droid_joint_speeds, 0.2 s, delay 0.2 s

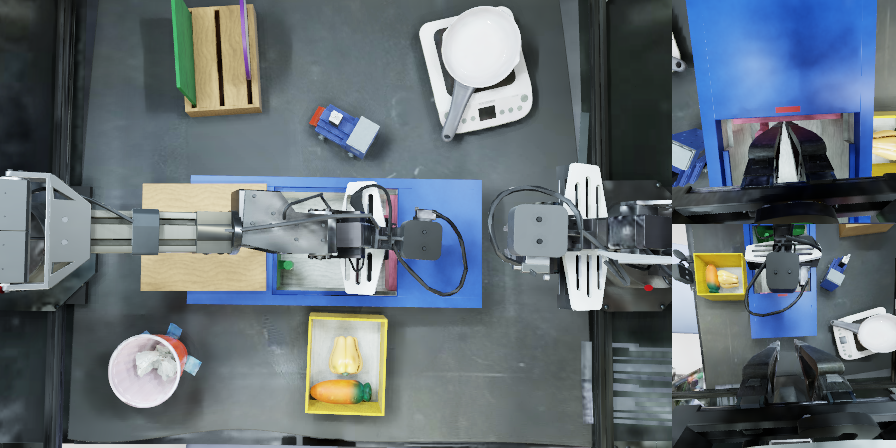R joints -3 -40 39 2 63 0, 2 -219 218, 0 45 -89, 100 -2 -1, 21. L joints 1 27 -1 0 39 2, 7 -76 58, -1 -43 -90, -100 2 -1, 0. Camera -17 -1 848, 6 -1 -100, 0 -100 1

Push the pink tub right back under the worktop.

[0.00, 0.00, 0.00, 0.00, 0.00, 0.00, 0.67, 0.00, 0.04, -0.05, 0.00, 0.06, 0.01, 1.00]
